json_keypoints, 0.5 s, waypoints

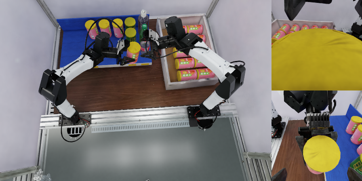R 292 -35 310, 9 90 -43, 100 -8 2, 90. L 302 19 231, 1 -95 -32, -100 -3 4, 68. Camera -181 21 1031, 32 -1 -95, -6 -100 -1
{"right": {"points": [281.8, -142.8, 360.8, 237.5, -30.1, 308.5, 346.7, -39.4, 311.0]}, "left": {"points": [300.3, 132.4, 269.2, 258.0, 17.4, 232.9, 345.7, 19.8, 229.4]}}

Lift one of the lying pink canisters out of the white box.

{"right": {"points": [322.4, -265.7, 326.5, 300.2, -175.5, 235.3, 398.3, -191.6, 251.1]}, "left": {"points": [367.8, 281.3, 299.6, 402.0, 164.4, 267.1, 465.8, 208.4, 268.5]}}
